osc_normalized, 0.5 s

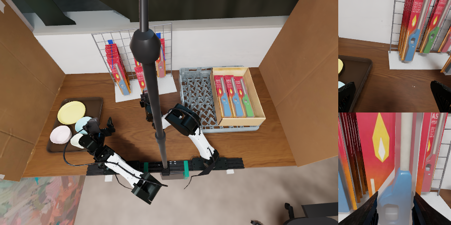R 420 102 185, 98 17 12, 17 -99 3, 36. L 223 337 200, 99 6 -13, 7 -99 12, 91. Camera -186 -19 976, 49 -1 -87, -4 -100 -1

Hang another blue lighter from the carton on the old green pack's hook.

[0.000, 0.068, -0.018, 0.006, 0.014, 0.008, 1.00, 0.000, 0.000, 0.000, 0.000, 0.000, 0.000, -1.00]
